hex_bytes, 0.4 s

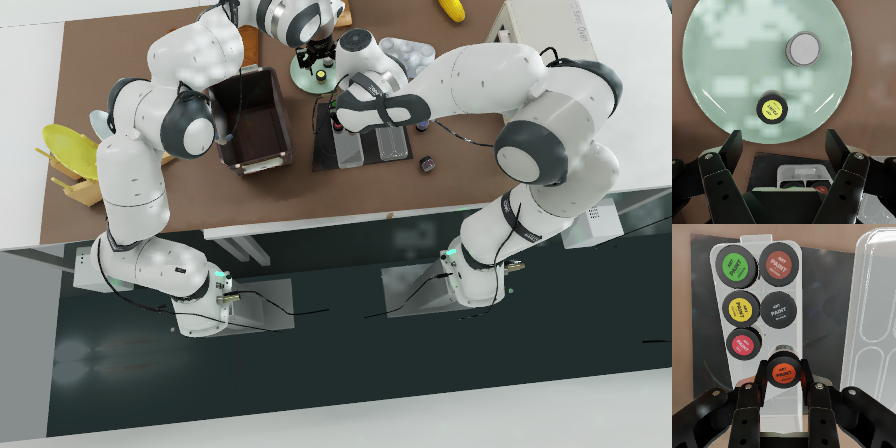R 36 1026 605, -1 100 0, 99 1 11, 34. L -48 1006 785, 7 100 2, 98 -7 19, 77. Camera 1086, -1 96 28, 100 1 0

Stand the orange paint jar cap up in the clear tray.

85A8008008007F07F5FFF8107FE88B82480282C202
